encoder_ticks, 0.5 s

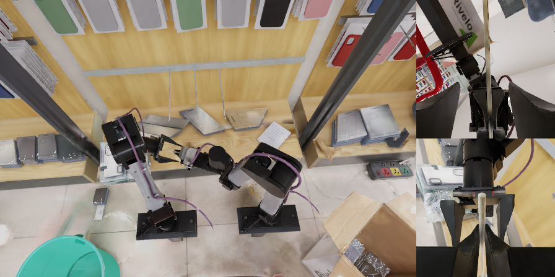R joints 50 95 21 73 -17 -25, 235 146 425, 39 92 -1, 84 -35 42, 6. L joints 22 123 71 -80 51 -11, 255 147 373, -9 -88 -47, 83 -33 45, 59. Camera -180 24 1282, 48 0 -88, -5 -100 -2
2616,3131,2288,2879,1850,1765,6,2303,3446,2856,1142,2630,1928,59

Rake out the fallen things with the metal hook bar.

2615,3138,2289,2886,1828,1760,0,2292,3453,2857,1133,2640,1930,60
